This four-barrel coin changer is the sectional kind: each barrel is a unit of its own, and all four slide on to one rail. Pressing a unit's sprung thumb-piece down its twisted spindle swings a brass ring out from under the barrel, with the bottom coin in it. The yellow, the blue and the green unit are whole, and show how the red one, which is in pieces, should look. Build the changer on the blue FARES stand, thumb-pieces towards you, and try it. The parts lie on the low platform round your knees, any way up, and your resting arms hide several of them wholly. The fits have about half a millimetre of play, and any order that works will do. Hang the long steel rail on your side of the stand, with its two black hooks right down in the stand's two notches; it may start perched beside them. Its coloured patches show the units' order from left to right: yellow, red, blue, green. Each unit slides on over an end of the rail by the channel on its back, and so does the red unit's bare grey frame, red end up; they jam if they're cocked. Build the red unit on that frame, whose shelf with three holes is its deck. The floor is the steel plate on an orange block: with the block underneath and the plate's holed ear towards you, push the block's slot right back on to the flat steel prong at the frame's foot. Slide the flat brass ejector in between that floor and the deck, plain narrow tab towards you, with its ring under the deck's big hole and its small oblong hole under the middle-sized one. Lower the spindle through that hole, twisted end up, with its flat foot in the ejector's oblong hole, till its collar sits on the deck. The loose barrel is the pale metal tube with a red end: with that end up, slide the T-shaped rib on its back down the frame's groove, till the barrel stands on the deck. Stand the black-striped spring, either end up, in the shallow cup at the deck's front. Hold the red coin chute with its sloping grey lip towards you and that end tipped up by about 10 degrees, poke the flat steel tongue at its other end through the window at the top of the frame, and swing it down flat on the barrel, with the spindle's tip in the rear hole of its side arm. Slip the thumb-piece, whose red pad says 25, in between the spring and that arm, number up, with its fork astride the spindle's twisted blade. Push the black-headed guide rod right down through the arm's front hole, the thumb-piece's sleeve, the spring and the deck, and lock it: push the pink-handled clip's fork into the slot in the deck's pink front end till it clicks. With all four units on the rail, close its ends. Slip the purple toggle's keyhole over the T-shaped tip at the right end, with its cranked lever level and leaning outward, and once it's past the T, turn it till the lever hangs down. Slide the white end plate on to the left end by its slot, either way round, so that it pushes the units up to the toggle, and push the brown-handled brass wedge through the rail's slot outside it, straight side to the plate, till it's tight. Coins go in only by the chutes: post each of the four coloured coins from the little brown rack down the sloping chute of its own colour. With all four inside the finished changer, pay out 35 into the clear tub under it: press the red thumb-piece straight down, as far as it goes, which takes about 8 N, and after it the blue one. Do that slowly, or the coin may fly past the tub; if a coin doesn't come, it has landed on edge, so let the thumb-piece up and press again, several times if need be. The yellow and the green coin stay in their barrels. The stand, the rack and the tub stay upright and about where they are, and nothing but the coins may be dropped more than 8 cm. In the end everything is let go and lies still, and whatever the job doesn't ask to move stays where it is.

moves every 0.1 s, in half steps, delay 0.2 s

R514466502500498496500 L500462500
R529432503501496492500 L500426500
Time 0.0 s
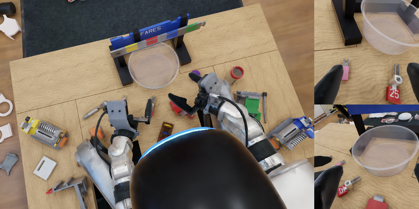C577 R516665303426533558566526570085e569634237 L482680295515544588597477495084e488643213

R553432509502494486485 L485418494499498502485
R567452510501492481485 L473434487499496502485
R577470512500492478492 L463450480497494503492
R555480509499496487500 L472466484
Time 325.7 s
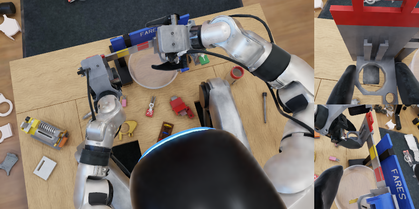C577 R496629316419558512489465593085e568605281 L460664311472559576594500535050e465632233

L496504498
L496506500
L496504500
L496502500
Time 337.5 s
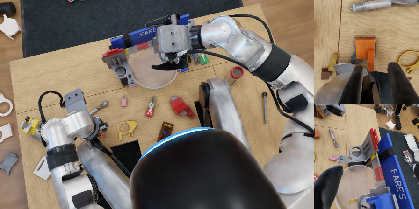C577 R496629316419558512489465593085e568605281 L455680271501600502590498545032e458627233

L496520494
L496522494
L495516496499498502500
L495516496
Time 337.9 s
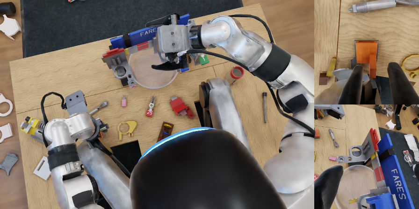C577 R496629316419558512489465593085e568605281 L455684271501600502590498545032e458627233

L497516497
L497518497
L497512497
L497506497e493494497
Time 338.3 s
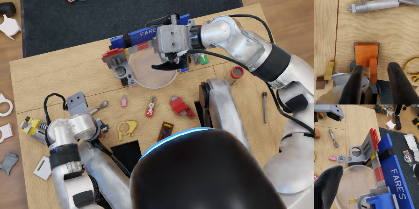C577 R496629316419558512489465593085e568605281 L454686271501600501589498545032e458627233

Le493494497
hold
L504502502
hold
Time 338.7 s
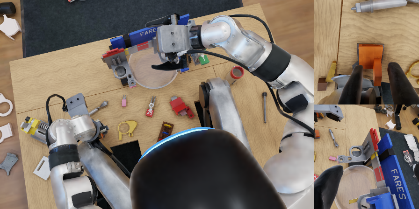C577 R496629316419558512489465593085e568605281 L454687270500600501589499545032e458627233

hold
L499500502503500499468
L499500502501500498468
L497500501500500500483
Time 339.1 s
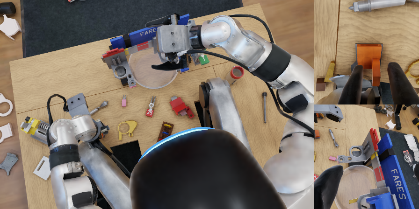C577 R496629316419558512489465593085e568605281 L454687270501600502589498545013e458627233

L498502499499500502492
L498502499499500502492
L498500499499500502492
hold
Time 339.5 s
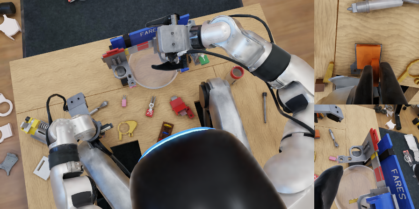C577 R496629316419558512489465593085e568605281 L454687271501600502589498545009e457626233

hold
hold
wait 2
R500502489509494504475 L499472502502498501492
R498504478517488505475 L499442502504498500492
